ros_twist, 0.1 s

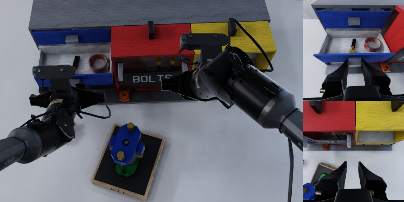R 351 -75 164, 42 7 -90, 6 -100 -5, 27. L 398 210 90, 82 5 -57, 6 -100 0, 30. Camera -9 17 755, 48 0 -88, 1 -100 0

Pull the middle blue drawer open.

right_twist: {linear: {x: 0.000, y: 0.000, z: 0.000}, angular: {x: 0.00, y: 0.00, z: 0.00}}
right_gripper: {position: 0.027}
left_twist: {linear: {x: -0.007, y: -0.011, z: -0.010}, angular: {x: -0.04, y: -0.01, z: 0.02}}
left_gripper: {position: 0.027}
